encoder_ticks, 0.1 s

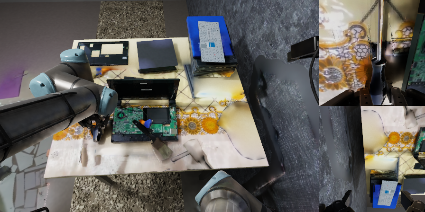R joints 44 -126 109 -95 -71 -42, 377 -374 420, 48 -3 -88, 1 100 -2, 87. L joints 65 -75 119 -110 -103 161, 378 206 24, -45 -5 -89, -3 -100 7, 32. Camera 78 -6 753, 48 -5 -87, -6 -100 2
2549,618,3293,962,1241,1569,87,2791,1193,3398,791,873,3876,32

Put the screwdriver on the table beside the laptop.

2549,618,3293,962,1241,1569,88,2791,1196,3401,784,873,3874,0
